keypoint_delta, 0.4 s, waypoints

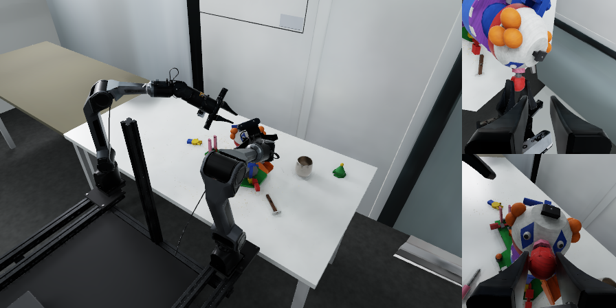R 85 709 945, -11 49 86, 94 -23 25, 31. L 7 632 988, 86 51 -2, 44 -72 54, 27. Camera 948, 0 63 77, 100 -1 0

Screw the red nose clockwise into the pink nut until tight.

R478506500536484517514511490 L500500501498503496502496501
